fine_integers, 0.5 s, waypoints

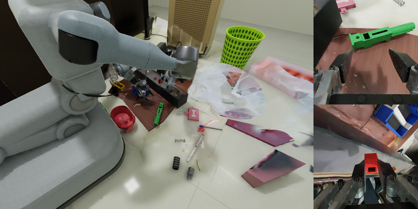R 515 50 142, 6 68 -73, -67 57 48, 20. L 369 -15 105, 24 -76 -60, -95 -31 0, 59. Camera -97 -660 893, 43 53 -74, 77 -63 0
51536,4978,14159,-9265,25027,9443,1951,36867,-1534,10492,19548,-14226,9768,5922

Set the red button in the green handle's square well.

49542,1978,13403,-2583,25711,14539,0,36872,-1549,10500,19556,-14228,9761,5966
